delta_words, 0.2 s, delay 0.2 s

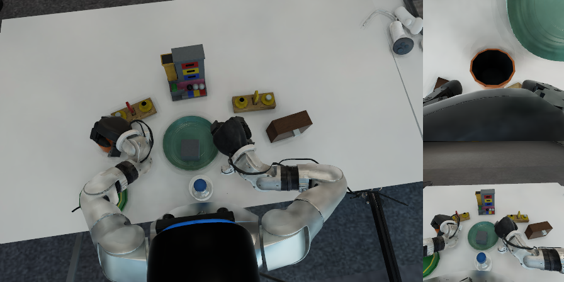R 69 664 221, 28 88 39, -81 0 58, 70, tips -28 41 122, -28 125 123, -53 48 55. L -323 707 209, -52 82 -23, -41 0 91, 81, tips 32 35 121, 35 134 118, 58 47 55. Camera 725, 0 96 29, 100 0 0

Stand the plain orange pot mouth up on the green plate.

R down 1 near 1 tipnear 1 open 8t500500500i500500500m500500500 L right 0 tipaway 0 close 42t498506501i499495501m500500500
